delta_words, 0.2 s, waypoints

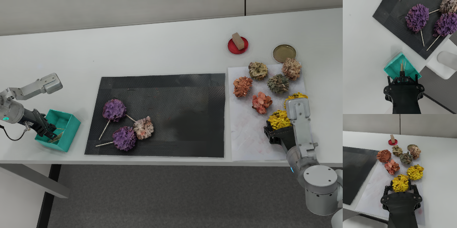R 130 826 367, -13 54 83, 99 0 15, 51. L -518 797 398, 17 98 11, 57 0 -82, 1. Camera 853, -17 88 45, 98 19 0

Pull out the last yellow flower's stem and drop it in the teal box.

R right 0 tipaway 0 close 35 L right 1 tipaway 0 close 1
